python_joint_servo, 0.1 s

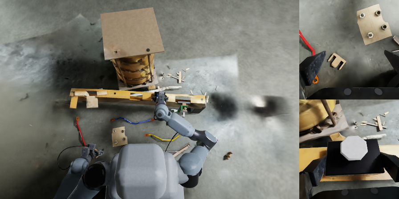R joints -29 56 -22 111 91 -30 77, 555 -128 351, 69 -5 -72, -7 -100 0, 88. L joints 144 -54 -62 -130 -40 31 5, 154 378 234, 43 -6 -90, -15 -99 0, 101. Camera 57 -22 1546, 36 -2 -93, -2 -100 1
right.servo_j([-0.513, 0.986, -0.385, 1.936, 1.596, -0.532, 1.337])
right.gripper.move(0.088)
left.servo_j([2.511, -0.937, -1.083, -2.263, -0.695, 0.544, 0.082])
left.gripper.move(0.101)

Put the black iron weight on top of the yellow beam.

right.servo_j([-0.513, 0.985, -0.385, 1.933, 1.598, -0.530, 1.337])
right.gripper.move(0.076)
